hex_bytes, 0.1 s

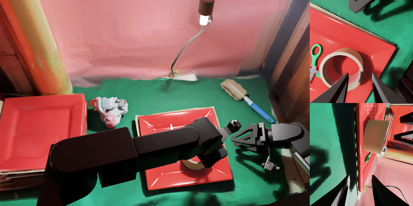R 253 876 446, -91 39 10, -40 -91 -6, 36. L 151 833 378, 17 98 12, 52 1 -85, 39. Camera 925, 0 83 56, 100 0 0

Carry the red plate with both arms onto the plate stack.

800800800800800800A5C7D68137C588382784F9A3
